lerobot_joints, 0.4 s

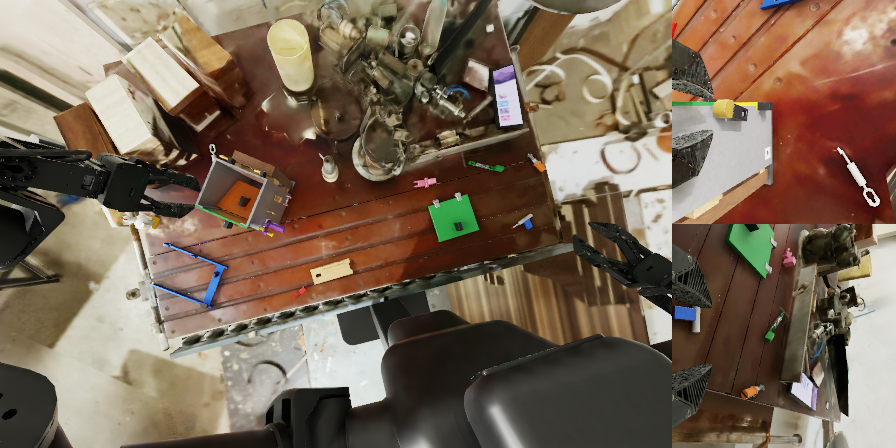R joints -54 -113 152 -94 -74 -80 29, 113 -494 103, 82 38 -42, 40 -92 -5, 53. L joints 41 136 -4 -60 -127 64 69, 424 432 209, -15 -26 -95, 80 -60 4, 31. Camera 288 136 700, 1 1 -100, -25 -97 -1
{"right_j1.pos": -53.6, "right_j2.pos": -113.4, "right_j3.pos": 152.1, "right_j4.pos": -94.1, "right_j5.pos": -73.6, "right_j6.pos": -79.7, "right_j7.pos": 28.5, "right_grip.pos": 56, "left_j1.pos": 41.1, "left_j2.pos": 136.0, "left_j3.pos": -3.8, "left_j4.pos": -59.6, "left_j5.pos": -127.1, "left_j6.pos": 63.7, "left_j7.pos": 69.2, "left_grip.pos": 33}

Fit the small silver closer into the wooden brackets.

{"right_j1.pos": -90.1, "right_j2.pos": -121.9, "right_j3.pos": 177.0, "right_j4.pos": -84.1, "right_j5.pos": -57.7, "right_j6.pos": -74.6, "right_j7.pos": 21.9, "right_grip.pos": 58, "left_j1.pos": 41.1, "left_j2.pos": 136.0, "left_j3.pos": -3.8, "left_j4.pos": -59.6, "left_j5.pos": -127.1, "left_j6.pos": 63.7, "left_j7.pos": 69.1, "left_grip.pos": 33}
